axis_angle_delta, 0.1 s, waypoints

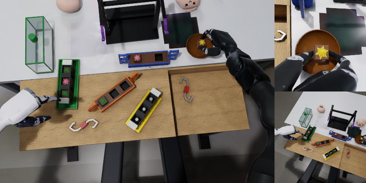R 625 -258 54, 17 49 -86, 98 -3 18, 26, tips -4 94 168, -4 140 185, -15 93 120, -33 96 122, -55 97 120. L 372 265 228, -7 -59 -81, 72 -59 37, 53, tips -1 102 160, -1 177 166, 8 104 106, 27 105 107, 46 109 109. Camera 223 20 1014, 23 -2 -97, -7 -100 0

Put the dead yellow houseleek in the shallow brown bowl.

right position: -0.1 0.2 -1.1; rotation: 0.79 0.61 0.01 0.7; gripper: 0.0; thumb: 0.0 0.0 0.0; index: 0.0 0.0 0.0; middle: 0.0 0.0 0.0
left position: 0.1 0.1 0.0; rotation: 0.27 -0.84 -0.47 0.2; gripper: 5.7; thumb: 0.0 0.2 0.0; index: 0.0 -0.1 0.0
